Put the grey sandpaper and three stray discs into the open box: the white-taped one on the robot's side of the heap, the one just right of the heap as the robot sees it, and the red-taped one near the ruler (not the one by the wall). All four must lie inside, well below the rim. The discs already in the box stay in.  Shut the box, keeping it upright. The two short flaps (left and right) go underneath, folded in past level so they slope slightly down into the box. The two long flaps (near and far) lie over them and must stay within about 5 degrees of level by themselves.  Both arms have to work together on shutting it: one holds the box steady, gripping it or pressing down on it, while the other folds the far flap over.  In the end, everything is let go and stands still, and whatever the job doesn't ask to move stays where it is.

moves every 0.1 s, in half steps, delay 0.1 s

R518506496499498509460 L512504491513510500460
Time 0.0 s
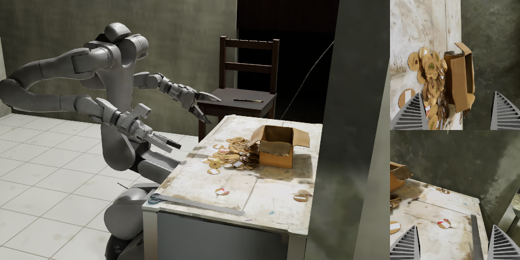C520 R483659633587536467477472407119e326612654 L526659750586537465535407487119e370624798

R535510491499496515460 L523508481526520497460
R547502489497494516464 L533500469530526493464e579560586
R550498486497492516488 L534504470530526493489e590558588
R554494484495492515500 L535504472530526493495
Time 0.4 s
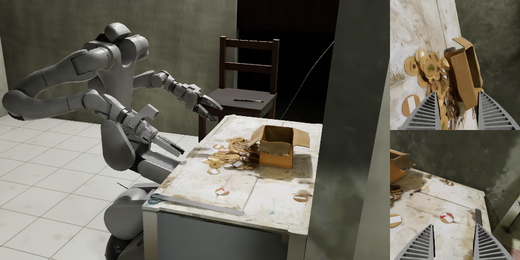C520 R488664632583547471483472406065e336625647 L530662747581543461531411467066e380632808

R555492482495494515500e640584412 L532504471530526495500
R556494477495494515500e647552401 L531504469532526495500
R556492473493494515500 L534502470531528493500
R556492473493494515500 L535502472530528493500
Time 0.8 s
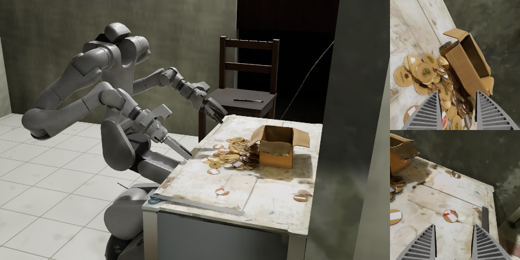C520 R496666632578557475491470405062e358640634 L535664742576549458523419446063e397640819

R558488472492494514500e601434388 L533504475532526495500
R555490471495494515500e580392383 L534504477532524495500e632482564
R549496471494496517500 L535504474531526493500e638462566
R548492469493496515500 L535506480532526495500
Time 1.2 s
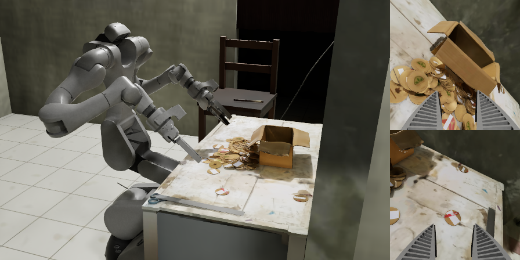C520 R505670630569569479502469405062e382629612 L542666736569558456507434425063e425640831

R553480463494496513500 L535506480532526495500
R553480470496496512500e584454467 L537504480533526492500e646384555
R555472471497496510500e586470479 L538504482534524494500e642370539
R556468473497498510500 L537504484534524494500
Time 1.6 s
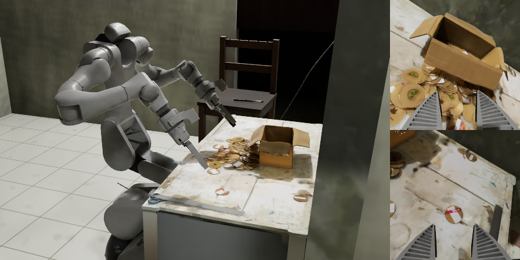C520 R511674628558579481510470405062e398617603 L547669731562566457490452413063e451625840

R550478479498498511500 L544498486533522492500
R552470479499496509500 L543498484533524492500e608390479
R545476483502496510500 L553486489532524488500
R531496493504496516500e569474502 L558478485529524487500
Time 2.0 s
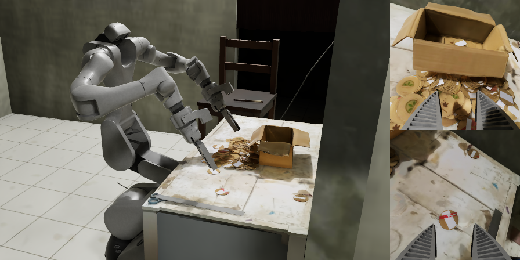C520 R518675624549585483516472405062e413612601 L551674727555575463473474407063e475605839

R531494493504496516500e568472505 L557476481530522489500
R531488493503496514500 L560466482529522487500e589412452
R525498497504496516500 L565462485532526488500e589410446
R519504499506498517500 L555464488533530492500e583408442
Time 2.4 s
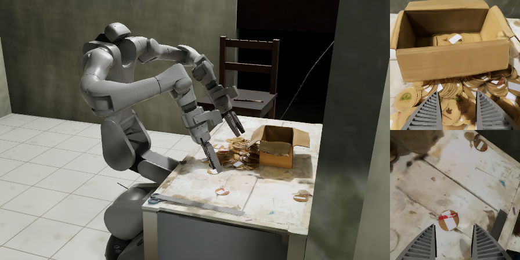C520 R521677623538592486522477405062e426608602 L554678723551580468459490409063e490594831

R521496499506498515500 L543466490535532496500e577410437
R526488490503498514500 L526466495533534498500e561418441
R526486490505498513500 L512466498530534502500e549428448
R528484490504498511500 L494466500522528507500
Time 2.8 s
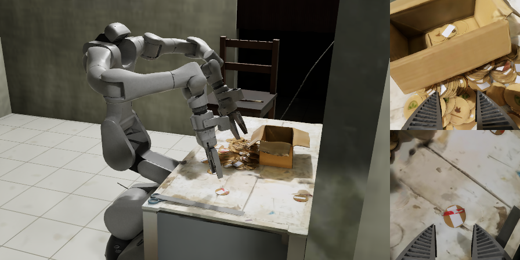C520 R521682624525596492526485405062e434600603 L555681724543587477444506417063e501584822

R523488494503498514500 L467488510520524514500
R520494497503498514500 L447506524520522520500
R524494495504498511500 L438506527519520523500
R516506496505498513500 L433508533518520525500
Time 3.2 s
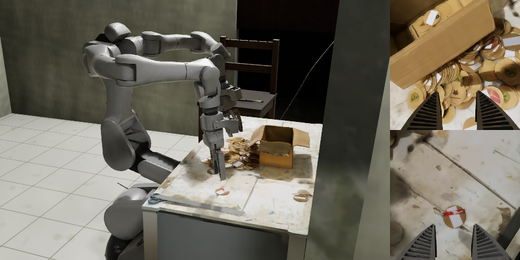C520 R523683623513599496529492405062e444588606 L548679727530594484429510430063e506576816

R512508498503498514500 L435504532518522525500
R511518500502496510500 L435516531517522523500
R509528501502496506500 L441522526517524522500e519478459
R504532500e516490513 L463532516512520515500e517486464
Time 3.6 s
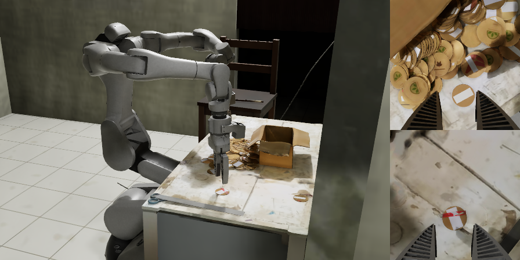C520 R525686623504600499531498405062e453584612 L531684735507600495417503444063e509572809

R500534500501498504500e513486512 L498528501504516505500
R517510505 L498532501501512504500
R513508500500498500500 L489532504502510506500
R504506499 L491524503502508506500e506492483
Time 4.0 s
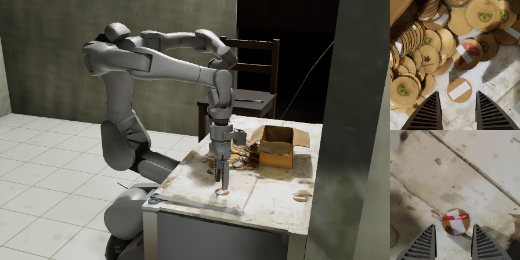C520 R525692623501600501533500405062e454584614 L529689736503600498412501453063e512572805

R502504499e507476506 L492520503501506504500e506480481
Re504476505 L508498493
R516486503 L505496492
R508492504 L500498496
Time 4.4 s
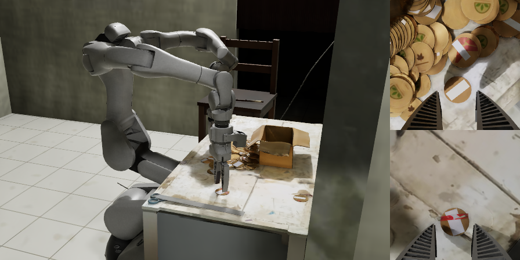C520 R525694622500600500533500406062e455581615 L528693737500600499410500456063e513571803

R503496503
R503498501
hold
R503498501
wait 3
R505504502 L501508497
R507512502 L502516495
R507520502 L502520495
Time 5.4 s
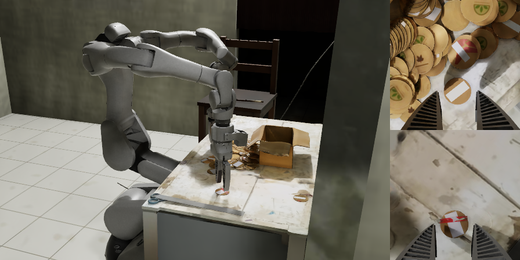C520 R526693623501600501533500406062e456581615 L528693736500600499410500457063e513570802

R502518499e510492511 L500514496e505484483
R497516499e507488508 L499512498e503478484
R510504505 L512500491
R504504500 L507502495
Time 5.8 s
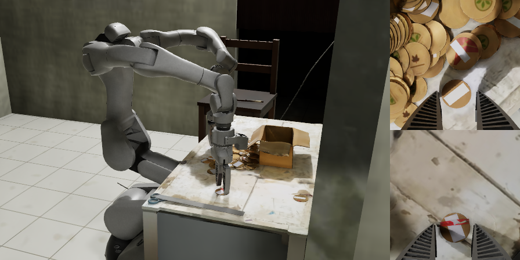C520 R527697623501600501533501406062e457580617 L528696736500600499410499456063e513569800

R501506497 L500506500
R499510498 L500508500e501486487
R498510501e507488506 L498510501e503482484
R496510500e507486506 L510496492
